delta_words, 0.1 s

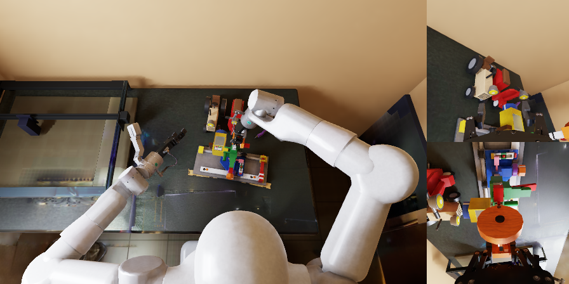R 75 913 444, -27 96 5, -16 1 -99, 24. L -136 960 479, 48 30 82, 65 -76 -11, 56. Camera 1191, 0 91 42, 100 0 0

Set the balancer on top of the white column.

R down 6 tipaway 0 close 24 L right 0 open 1
